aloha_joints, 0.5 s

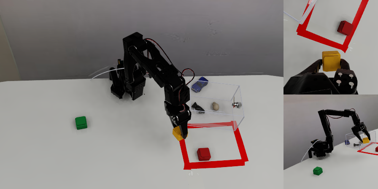R joints -27 -11 23 60 -8, 199 102 88, 27 14 -95, 92 26 30, 32. Camera 528 -120 730, -58 18 -79, 22 97 6
[-0.479, -0.198, 0.404, 1.052, -0.140, 0.28]

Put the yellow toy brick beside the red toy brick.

[-0.757, 0.762, -0.770, 1.363, -0.065, 0.17]
